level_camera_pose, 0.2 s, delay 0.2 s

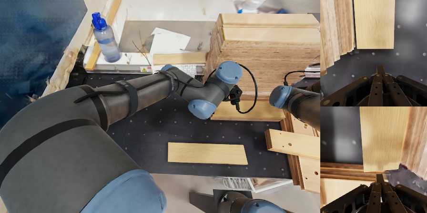R 630 643 341, 20 97 15, 2 -16 99, 0. L 224 643 355, 6 99 15, -3 15 -99, 0. Camera 742, -1 87 49, 100 1 0
R657661335520597515502484599000 L556661339506599515497515401000

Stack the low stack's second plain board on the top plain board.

R659661336520597515502484599000 L557662340506599515497515401000
